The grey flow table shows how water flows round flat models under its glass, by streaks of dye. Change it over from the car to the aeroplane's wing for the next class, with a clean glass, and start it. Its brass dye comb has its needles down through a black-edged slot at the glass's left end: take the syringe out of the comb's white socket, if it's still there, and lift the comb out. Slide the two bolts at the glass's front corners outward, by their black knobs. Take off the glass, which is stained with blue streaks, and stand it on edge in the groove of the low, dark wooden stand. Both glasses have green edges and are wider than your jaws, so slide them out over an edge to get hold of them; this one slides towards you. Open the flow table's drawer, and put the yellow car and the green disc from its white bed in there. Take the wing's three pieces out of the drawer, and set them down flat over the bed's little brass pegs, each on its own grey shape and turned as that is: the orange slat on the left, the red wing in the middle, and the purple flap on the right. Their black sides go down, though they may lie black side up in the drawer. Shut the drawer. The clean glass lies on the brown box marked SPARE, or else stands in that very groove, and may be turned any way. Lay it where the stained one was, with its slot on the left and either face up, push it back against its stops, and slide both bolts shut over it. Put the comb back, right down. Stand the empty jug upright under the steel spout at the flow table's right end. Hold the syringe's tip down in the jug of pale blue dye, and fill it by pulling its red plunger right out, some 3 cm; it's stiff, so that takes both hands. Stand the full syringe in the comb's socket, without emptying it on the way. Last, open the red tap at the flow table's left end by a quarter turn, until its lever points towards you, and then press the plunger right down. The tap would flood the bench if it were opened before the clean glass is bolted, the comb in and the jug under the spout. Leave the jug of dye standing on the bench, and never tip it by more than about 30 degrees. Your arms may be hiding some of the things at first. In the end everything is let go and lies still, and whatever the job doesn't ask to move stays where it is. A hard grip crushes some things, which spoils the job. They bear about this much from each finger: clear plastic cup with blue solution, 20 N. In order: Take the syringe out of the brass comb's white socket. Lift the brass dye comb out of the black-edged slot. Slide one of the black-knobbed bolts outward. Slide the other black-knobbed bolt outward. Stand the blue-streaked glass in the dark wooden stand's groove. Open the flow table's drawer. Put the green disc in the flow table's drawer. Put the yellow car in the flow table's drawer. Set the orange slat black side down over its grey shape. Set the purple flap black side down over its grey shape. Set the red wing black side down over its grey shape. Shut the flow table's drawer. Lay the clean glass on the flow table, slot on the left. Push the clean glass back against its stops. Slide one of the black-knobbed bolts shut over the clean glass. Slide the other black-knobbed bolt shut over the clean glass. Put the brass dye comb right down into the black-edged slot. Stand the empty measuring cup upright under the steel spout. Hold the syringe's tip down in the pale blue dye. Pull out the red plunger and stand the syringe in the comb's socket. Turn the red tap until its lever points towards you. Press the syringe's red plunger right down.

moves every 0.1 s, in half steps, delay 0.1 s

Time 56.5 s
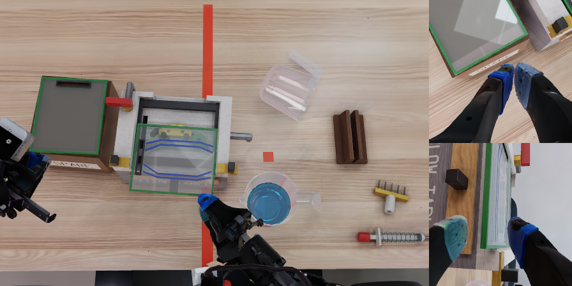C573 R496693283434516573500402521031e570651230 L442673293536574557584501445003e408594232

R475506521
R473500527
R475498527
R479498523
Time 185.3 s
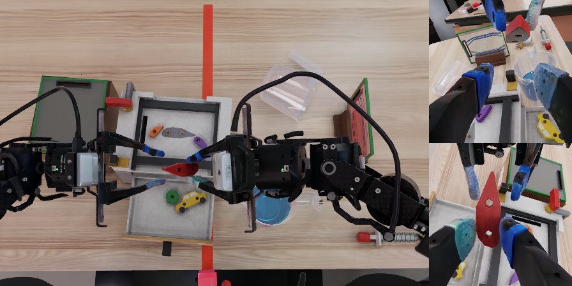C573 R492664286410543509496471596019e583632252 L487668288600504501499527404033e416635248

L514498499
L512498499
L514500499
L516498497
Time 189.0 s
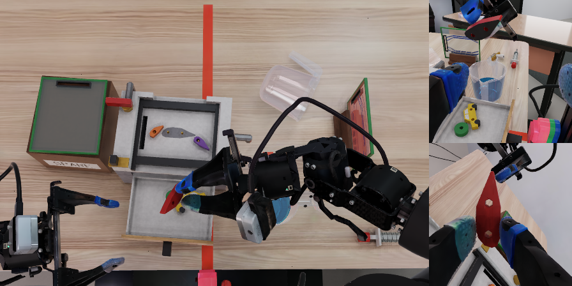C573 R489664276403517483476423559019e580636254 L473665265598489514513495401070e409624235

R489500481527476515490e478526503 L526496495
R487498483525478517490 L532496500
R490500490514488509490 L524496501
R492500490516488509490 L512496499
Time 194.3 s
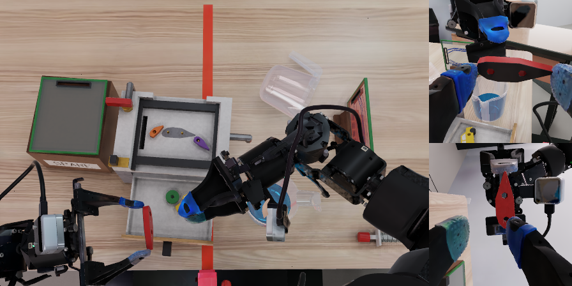C573 R491664269415508449486401508029e571642260 L481661267598486516516500401057e409625235

R496496498472504493500 L463492514512496503490
R492496498466506492500 L480496509506496502490
R492498494461506490500 L490498504
R492498494461506490500
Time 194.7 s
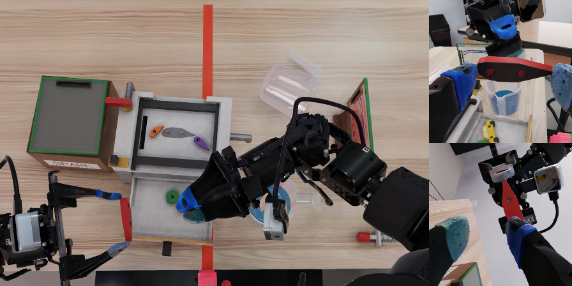C573 R490663270413503451481406528029e571643259 L475659269597487518519507402057e408622234

R492498494462508492500
R492498496462508492500
R494498496459506490500
R494498496462506492500
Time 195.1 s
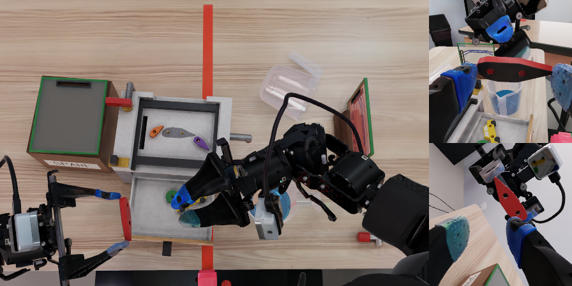C573 R488662270410496456478418553029e571643258 L475659269597487518519507402057e408621234

R494498496462508492500
R496500496462508492500
R498500496462508492500
R498500498461508490500
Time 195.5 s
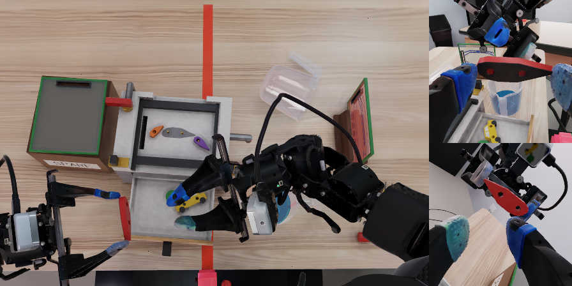C573 R487661270408491462477434571029e571644256 L475659269597487518519507402057e408621234

R498498498461508490500
R498498500462508492500
R498498500462510492500
R498500500462510492500
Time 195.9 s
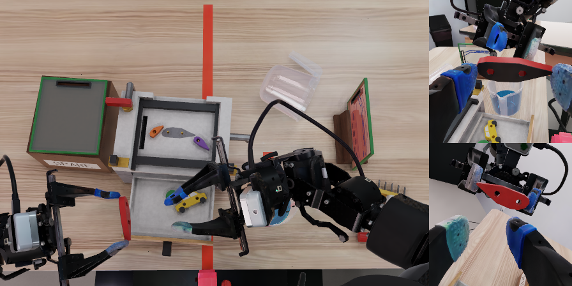C573 R486661270405488471478461589029e573645253 L475659269597487518519507402057e408621234

R498500498462508492500
R498500500461508490500e514488497
R498498500462508492500e516484501
R500502498463506490500
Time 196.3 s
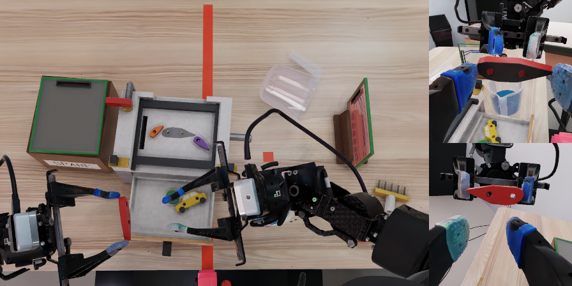C573 R485660270403487481483488598029e575644250 L475659269597487518519507402057e408621234

R500500498463508490500
R498498498461508490500
R500500496461508490500
R500500496462508492500
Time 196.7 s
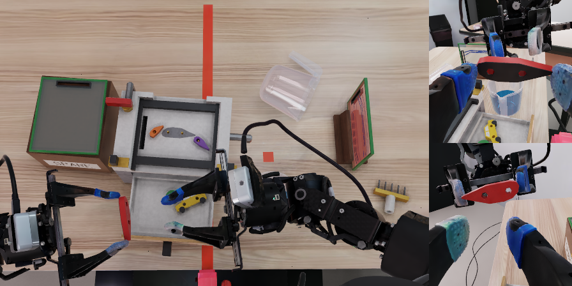C573 R484660270401490490489515598029e577642249 L475659269597487518519507402057e408621234

R500500496462508492500
R498502496462506492500
R498502496462506492500
R498502498462508492500
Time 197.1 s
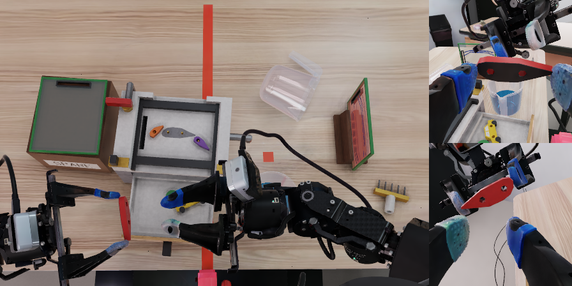C573 R484660270400493497494538592029e579641247 L475659269597487518519507402057e408621234

R500500496461506490500
R500500496462506492500
R500500498462506492500
R500500500462506492500
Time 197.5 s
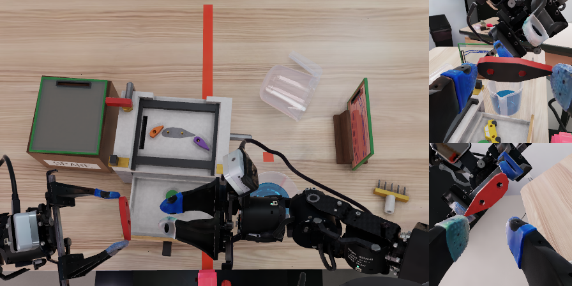C573 R483660270400499504502565576029e580639247 L475659269597487518519507402057e408621234

R500498498462504494500e503500484
R500498498462504494500e503504482
R500498502460506494500
R500496498462504496500
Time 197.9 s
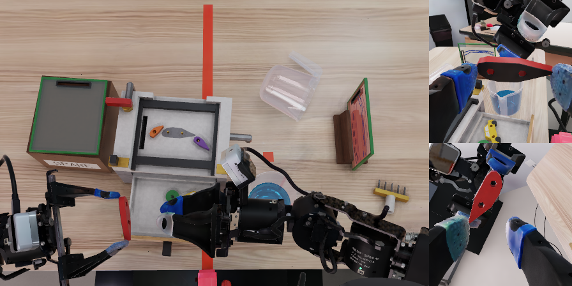C573 R483660270400506506509582556029e579640243 L475659269597487518519507402057e408621234

R500494500458506500500
R502494500448508505500e324594332
R510494508440514505500e321568366
R512494507442514507500
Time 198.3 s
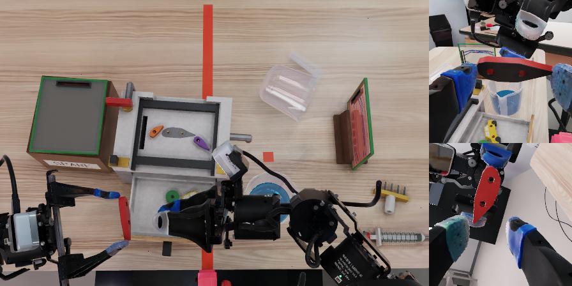C573 R482660269401512501512591540029e566652226 L475659269597487518519507402057e408621234

R506488506454512508500
R498488506476508507500
R494492504488502505500
R490498502494500502500
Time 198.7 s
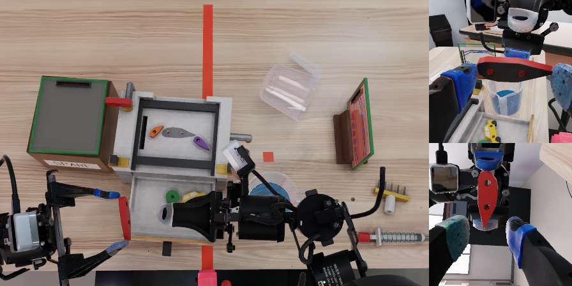C573 R483659270401511504511598515029e550656216 L475659269597487518519507402057e408621234

R486500503
R484500503e478504499
R486500503e480504499
R492498502 Le502506492
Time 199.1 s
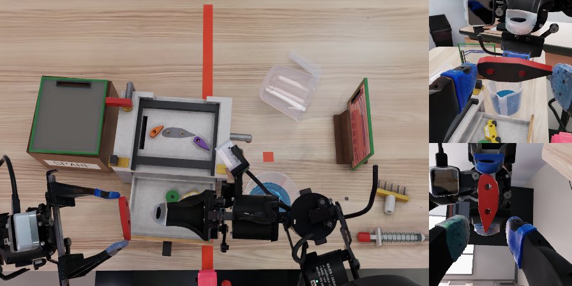C573 R481659270401510504510599513029e548657216 L475659269597487518519507402057e408621234

Le502506492
L502504498
L504504496
hold
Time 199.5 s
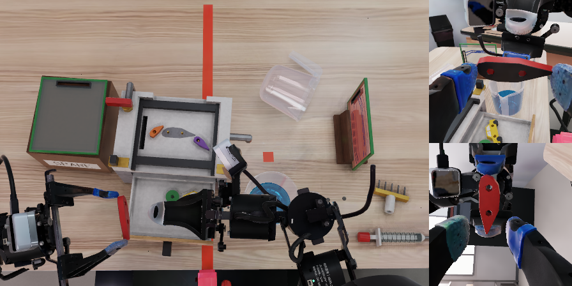C573 R480659271401509504510599513029e546657216 L474659269597486519520508402057e408622234

hold
hold
hold
hold
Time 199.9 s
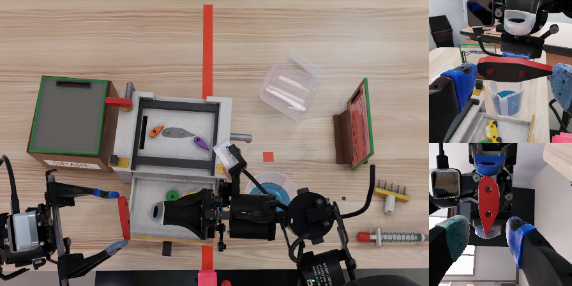C573 R480659271401509504510599513029e546657216 L474659269597486518520508402057e408622233

R486500501
R476500501
R480498501
R484498503
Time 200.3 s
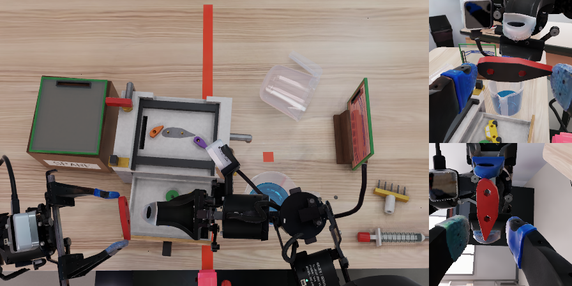C573 R478659270401510503510599513029e545658217 L474659269597486518520508402057e408622233

R484500503
R482500501
R488500501
R488500501
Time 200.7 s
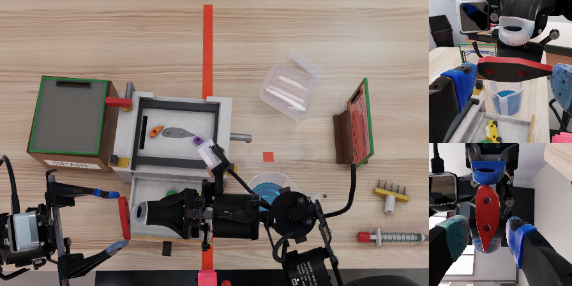C573 R475659271401510503510599513029e543658217 L474659269597486518520508402057e408622233

R486500503
R484500503
R488498503e504502506
R494498500498502500492e508500504
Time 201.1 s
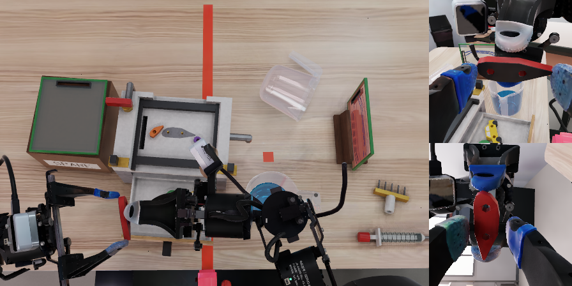C573 R472659271401510504510599513029e542658218 L474659269597486518520508402057e408622233

R500500498500500498492
R502502498500500500484
R502500500500500500486
R502500500500500500488
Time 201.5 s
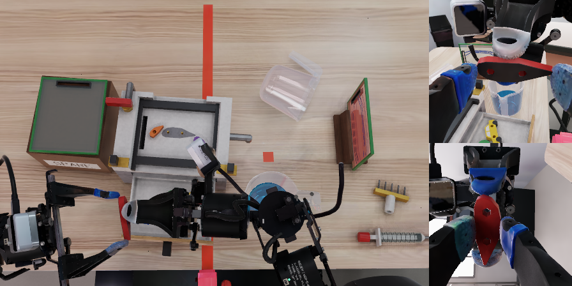C573 R472659271401510504510599512019e542658218 L474659269597486518520508402057e408622233

R502500500500500500492
R502500500500500500492
R502500500500500500492
hold
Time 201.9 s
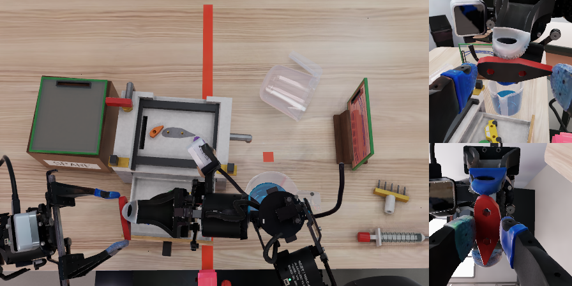C573 R472659271401510504511599512019e543658218 L475659269597486518520508402057e408622233

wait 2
L500500502500500500514
L500500502500500500510
L498498500500500500507
L498500500
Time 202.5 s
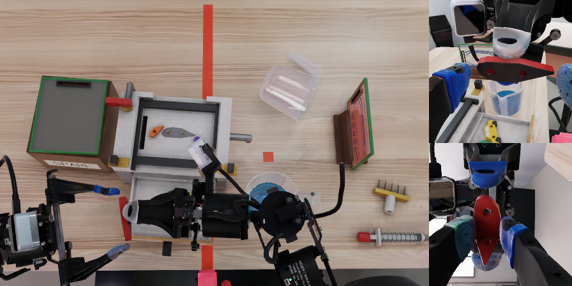C573 R472660271401510504511599512019e543658218 L475659269597486518519508402067e408622233

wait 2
L484502499
L468504494
R500506506506494494490 L462508492
R503510514511488487490 L464508492
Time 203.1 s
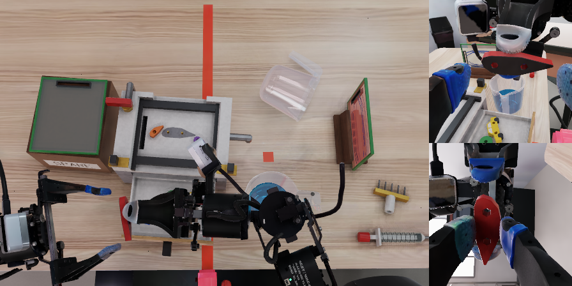C573 R472659271401510504511599513019e543659219 L471659269597486518520508402067e408621233

R507516526519484481490 L480506493
R509520530525480477490 L492504494
R510522534527478475490 L500502496
R510522536527478475490 L500502496
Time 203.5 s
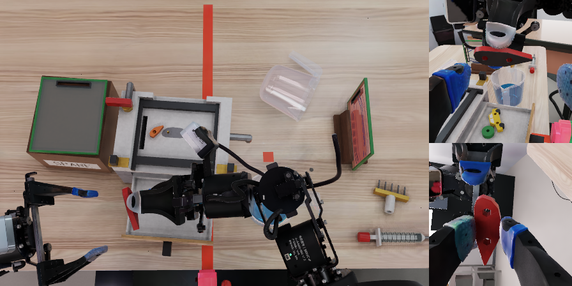C573 R473662275403522495520594526019e545660229 L467660269597486519520508402067e408621233

R510520536527478475490e526494583 L500502496
R510520536527478475490e528488583 L500502496
R514522535527476473490
R514522535527476473490
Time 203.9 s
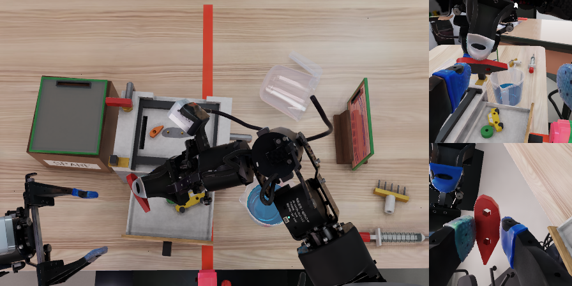C573 R475666281409540485529584545019e549659243 L467660268597487519520508402067e408621233

R512520537527478475490
R510520538527478475490e515472569
R510520538525478475490e517466569
R514520539527478475490
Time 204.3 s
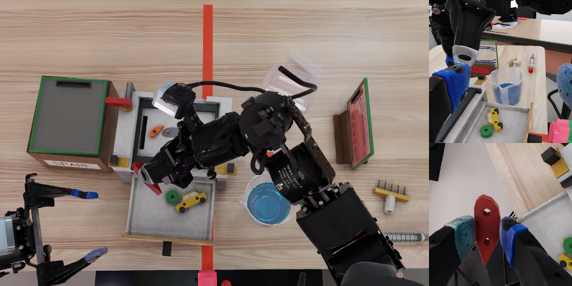C573 R477671287421557480534570563019e550656256 L467660268597487518520508402067e408621233

R516520539527478475490
R512520535527478475490
R508518534525478475490e503458556
R506516534525478475490e505454556
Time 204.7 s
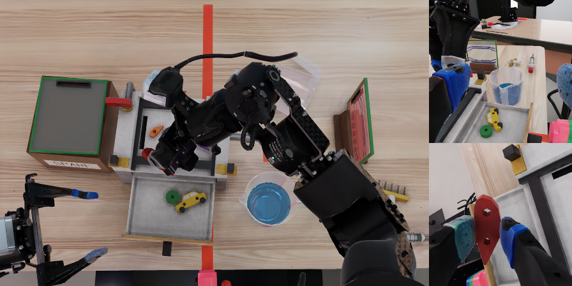C573 R479675293435573480533552579019e550650266 L467660268597487518520508402067e408621233

R514516539527478475490
R516518543527480475490
R512516537525478475490
R508516532525476475490e490456541
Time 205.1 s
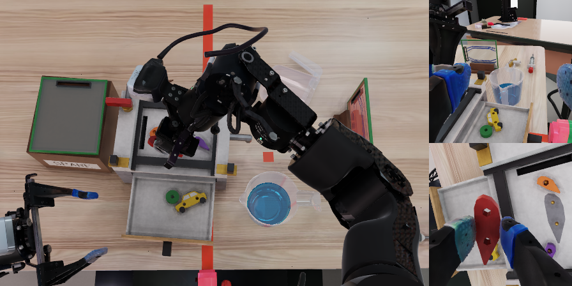C573 R482679300451586485528532590019e549643274 L467660268597487518520508402067e408621233

R506516534525478477490e492450540
R512516539527478475490
R512514537527480475490
R506512532523480479490
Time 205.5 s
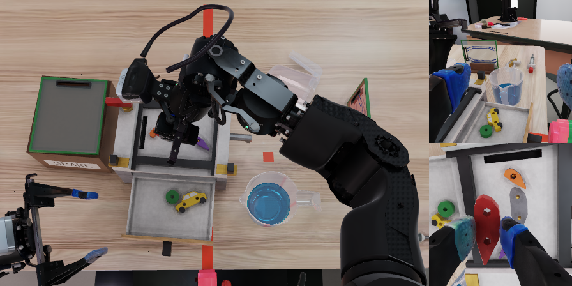C573 R484683307468594493518513598019e547636280 L467660268597487518520508402067e408621233

R503510522515484485490
R503508516512490489490
R500512510508492494490e492490506
R498516506504494496490e494494504
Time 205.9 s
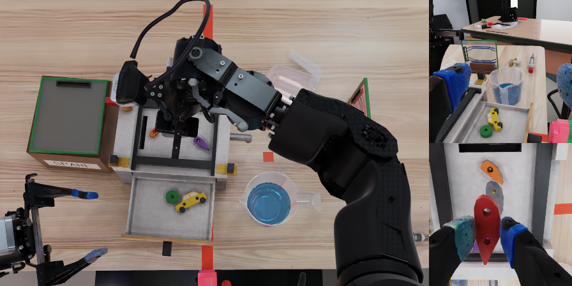C573 R485685310477597501509502600019e544634282 L467660268597487518520508402067e408621233

R502512504
R500512502
R498514502
R500516500
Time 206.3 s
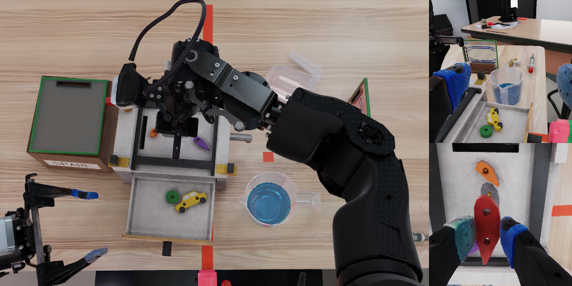C573 R485687311478598501508500600019e543634282 L467660268597487518520508402067e408621233

R500518498
R500518498
R500512498
R500506498
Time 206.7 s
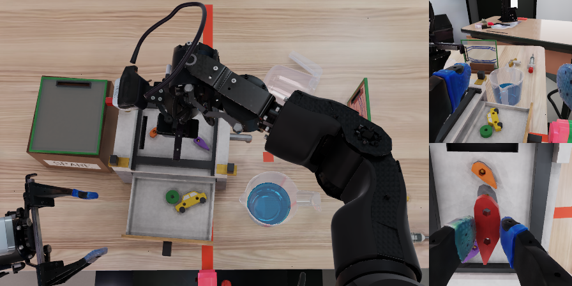C573 R485690312479598502508500600019e542634282 L467660268597487518520508402067e408621233

hold
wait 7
R498506498
R498512498
R498512496
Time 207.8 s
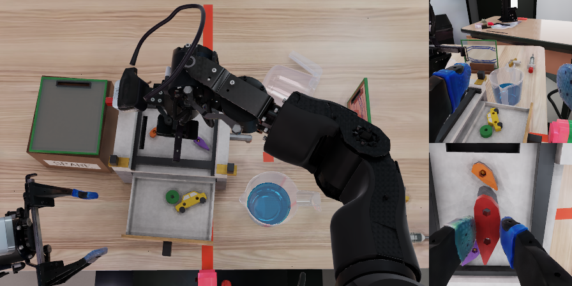C573 R485690311479598502507500600019e542635282 L467660268597487518520508402067e408621233

R500512498
R498512498
R500510500e496514490
R500512498e496516490
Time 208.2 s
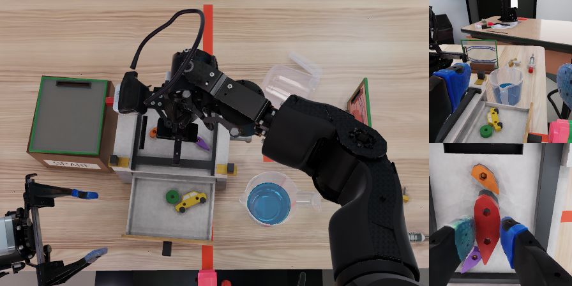C573 R485693311479598502507500600019e541636281 L467660268597487518520508402067e408621233

R498512498
R498508498
hold
hold
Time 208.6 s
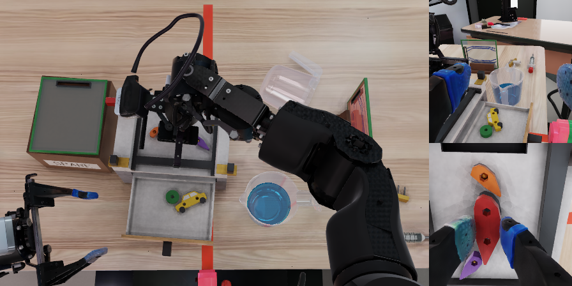C573 R485695311480598501507500600019e541638280 L467660268597487518520508402067e408621233

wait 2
R500500502
R502500504
R502502504
R502506502
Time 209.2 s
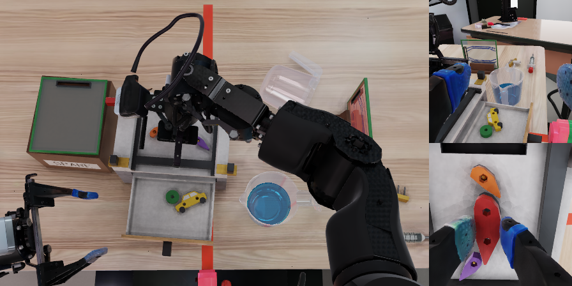C573 R485695311479598501507500600019e541638280 L467660268597487518520508402067e408621233

R500508500
R500510498
R500506500
hold
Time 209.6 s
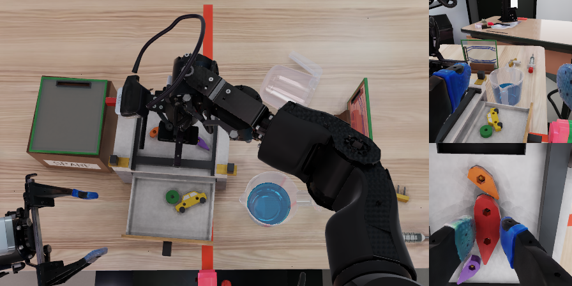C573 R485697311479598501507500600019e540638280 L467660268597487518520508402067e408621233

hold
hold
R500500502502500500514
R500500502502500500512
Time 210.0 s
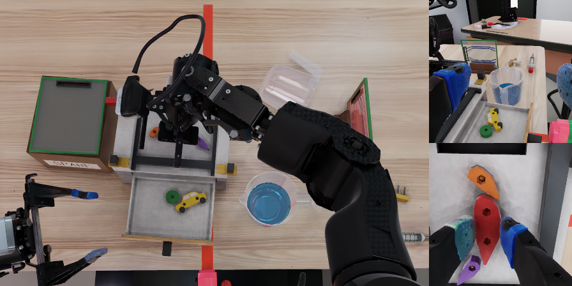C573 R485697311479598501507500600020e540638280 L467660268597487518520508402067e408621233

R500502500500500500509
hold
hold
hold
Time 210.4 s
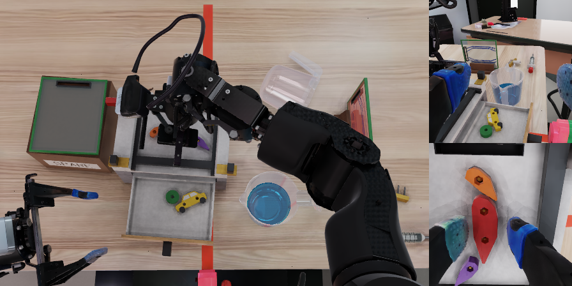C573 R485697311479598502507500600030e540638280 L467660268597487518520508402067e408621233

R504488498
R508474498
R508462500
R512456507
R511460512506510504512
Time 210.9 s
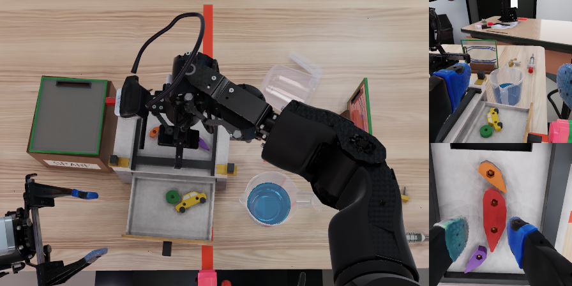C573 R486693310479598500506501600030e542637280 L467660268597487518520508402067e408621233

R511466514508518506512
R515474513506518504525
R515478511506518504519
R508486508504512504511
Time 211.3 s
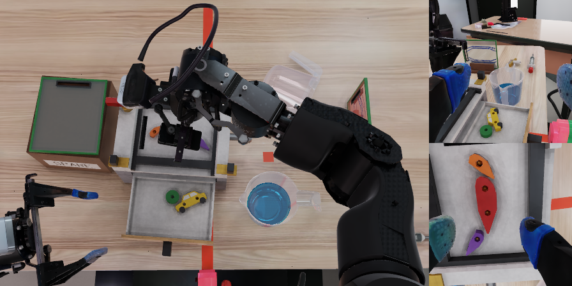C573 R487687312477597507516497599054e546636280 L467660268597487518520508402067e408621233

R504494504
R504498504
R502496504
R502496504
R502496502
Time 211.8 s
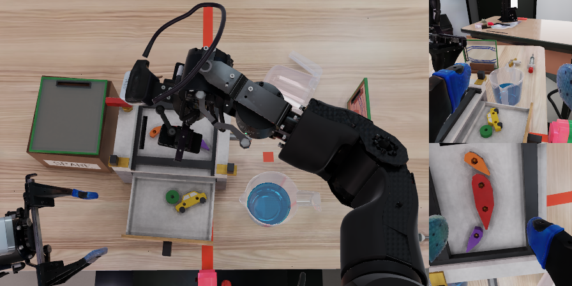C573 R488686312476597508519496598059e547636280 L467660268597487518520508402067e408621233

R502498502
hold
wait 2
L508522498496496508492
L514542493493492516492
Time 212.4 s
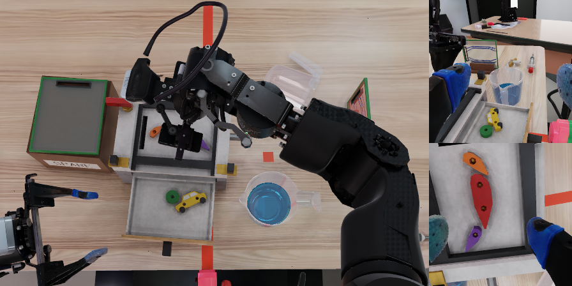C573 R488686312476597509519496598059e547636280 L467660268597487518520508402067e408621233

L521560487487488521484
L527566485487486521484
L525554485489488515484
L525554485487488517484
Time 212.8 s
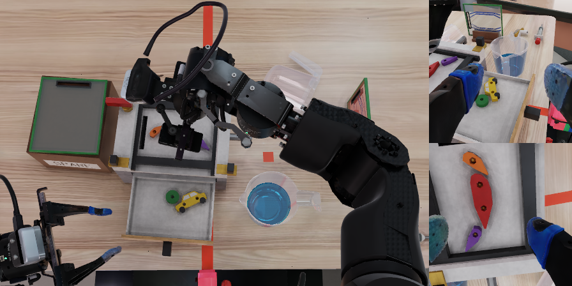C573 R488686312476597509520496598059e547636280 L470672267596504527527505404045e408622232

L525562487487486521484
L523552485489488517484
L525552485487488515484
L527562487487486519484
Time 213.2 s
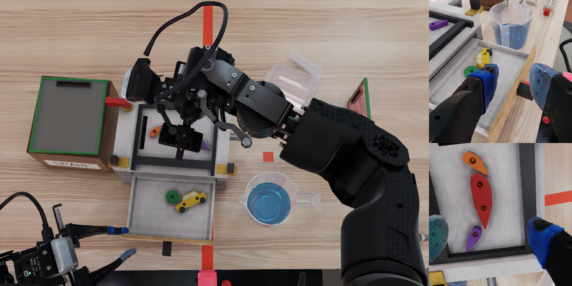C573 R488686312476597509520496598059e547636280 L474684265592519535535503406022e409625231

L525546487489488513487
L521534489490492508493
L518536491492492510500
L514538493496494506500
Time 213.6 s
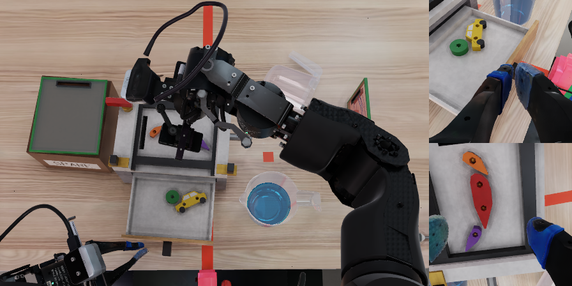C573 R488686312476597509520496598059e547636280 L478693263586531540542501409004e411630229

L510538494
L502536498
L504532502
L504520508
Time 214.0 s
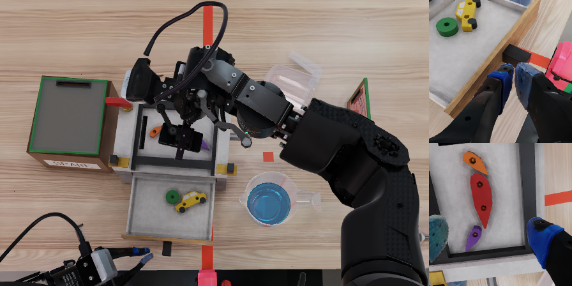C573 R488686312476597509520496598059e547636280 L479700262585534541544501410004e414635228

L505512512
L505502524
L504500534
L505498558
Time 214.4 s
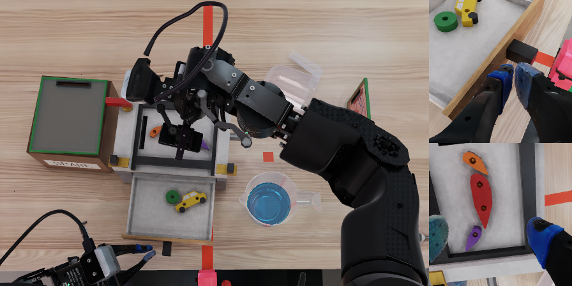C573 R488686312476597509520496598059e547636280 L479703264585533540543500410004e415638229

L504498578
L504494576504496502500
L503494572506496502500e511516514
L503494564e513518511
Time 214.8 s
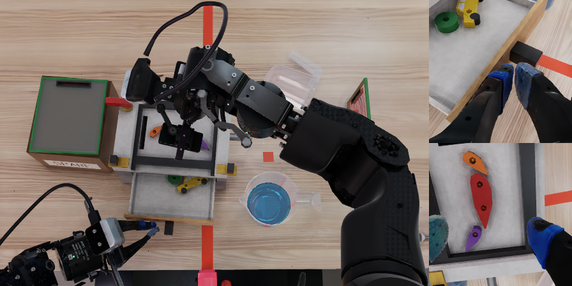C573 R488686312476597509520496598059e547636280 L480703273585534539542499409003e417640232

L503494564
L503494552
L502494546
L502494540
